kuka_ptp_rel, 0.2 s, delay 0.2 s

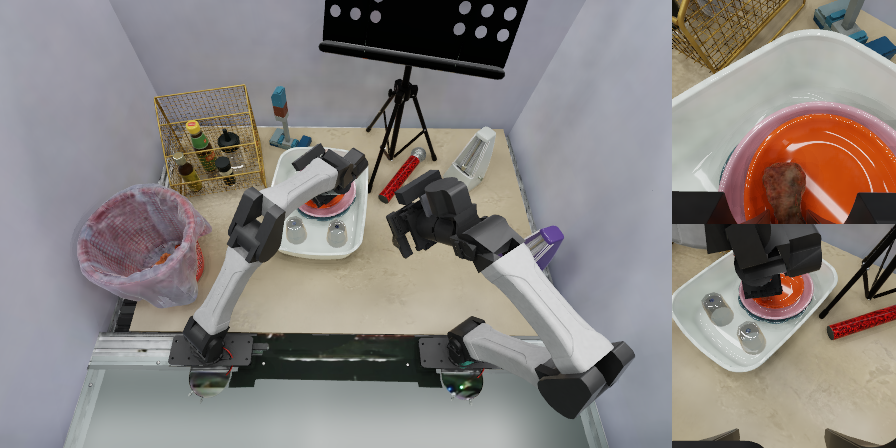R joints 33 58 64 -51 -2 -2, 215 -163 223, 57 41 -71, 59 -81 0, 74. L joints -39 140 122 -67 -41 -82, 430 56 43, 48 47 -75, 70 -71 1, 29. Camera -169 -5 954, 49 1 -87, 1 -100 0

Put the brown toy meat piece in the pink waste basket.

R: GRIP(74.0)
L: PTP_REL {A1 -0.01, A2 0.23, A3 0.31, A4 -0.49, A5 -0.07, A6 -0.11}
L: GRIP(0.0)
